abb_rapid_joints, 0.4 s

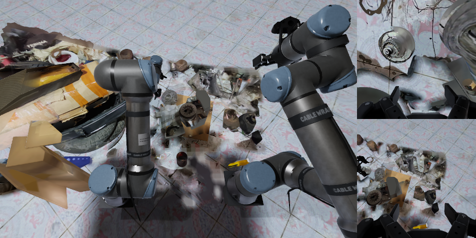R joints -71 -54 -111 -78 82 15, 376 -350 673, 46 2 -89, 3 -100 0, 88. L joints -92 -139 -88 -51 105 22, 652 211 146, -12 26 -96, -45 -88 -19, 87. Camera -175 -6 1206, 51 1 -86, -1 -100 -2
T_ROB_R: MoveAbsJ [-71.1,-54.3,-111.2,-78.3,82.3,15.0], vmax, fine, tool0;
T_ROB_R: g_MoveTo 87.6;
T_ROB_L: MoveAbsJ [-92.2,-138.9,-87.6,-51.3,105.1,22.1], vmax, fine, tool0;
T_ROB_L: g_MoveTo 87.2;

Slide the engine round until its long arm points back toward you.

T_ROB_L: MoveAbsJ [-93.1,-130.6,-101.6,-45.0,101.6,-4.5], vmax, fine, tool0;
T_ROB_L: g_MoveTo 87.6;
